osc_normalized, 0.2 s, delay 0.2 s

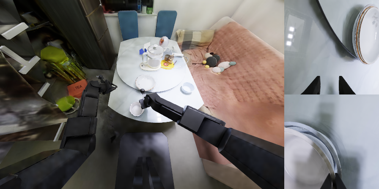R 457 14 37, 7 31 -95, 40 -88 -25, 3. L 580 234 117, 47 -56 -68, 19 -69 70, 20. Base. Camera 218 25 636, 50 0 -87, -1 -100 0

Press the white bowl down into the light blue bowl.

[-0.051, -0.005, 0.076, -0.003, 0.046, -0.006, 0.60, 0.000, 0.000, 0.000, 0.000, 0.000, 0.000, 0.59, 0.000, 0.000, 0.000]
